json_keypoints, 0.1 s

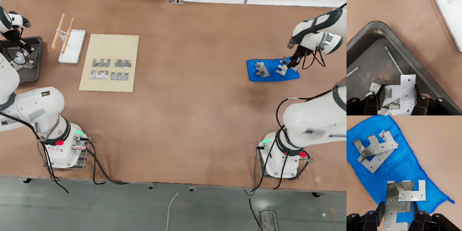R 456 -635 88, 5 5 -100, 89 -47 2, 51. L 466 833 85, 1 2 -100, -49 -87 -2, 51. Camera -285 1 1067, 37 0 -93, 4 -100 2
{"right": {"points": [450.1, -641.3, 207.2, 424.3, -618.4, 86.9, 487.2, -651.5, 88.1]}, "left": {"points": [464.4, 831.1, 204.7, 448.5, 802.1, 84.0, 483.3, 864.3, 85.4]}}

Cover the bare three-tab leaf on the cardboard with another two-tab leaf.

{"right": {"points": [447.7, -641.0, 210.2, 430.7, -622.6, 90.0, 476.4, -646.9, 91.0]}, "left": {"points": [461.3, 828.2, 207.9, 449.7, 807.6, 87.4, 474.8, 852.9, 88.4]}}
